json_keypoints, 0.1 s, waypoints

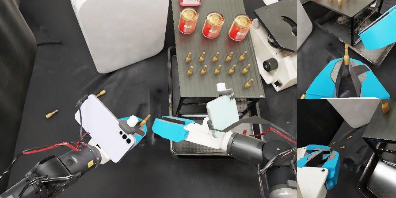R 278 -64 193, 44 76 -47, 42 -64 -65, 26. L 281 -9 157, 54 -54 -64, -74 -67 -5, 11. Camera 47 -20 886, 40 -1 -92, 1 -100 2
{"right": {"points": [225.3, -155.6, 249.4, 268.9, -49.3, 207.7, 288.1, -78.9, 177.8]}, "left": {"points": [216.3, 56.2, 234.4, 269.9, -19.1, 156.4, 292.5, 1.4, 158.0]}}

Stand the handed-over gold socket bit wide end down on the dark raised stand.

{"right": {"points": [240.9, -125.3, 236.6, 284.6, -18.9, 194.9, 304.1, -49.5, 164.4]}, "left": {"points": [215.8, 55.9, 234.4, 273.1, -16.0, 156.6, 288.9, -1.6, 157.8]}}
